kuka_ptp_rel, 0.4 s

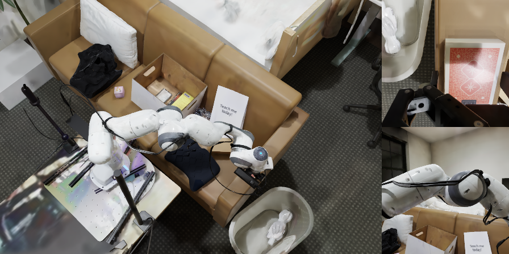R joints -44 65 -12 -71 21 135 -62, 453 -590 265, 6 1 -100, 2 100 2, 81. Camera -217 -725 1993, 35 30 -89, 65 -76 0

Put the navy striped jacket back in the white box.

PTP_REL {A1 -0.02, A2 -0.30, A3 0.08, A4 -0.64, A5 0.23, A6 0.56, A7 -0.55}
GRIP(88.2)
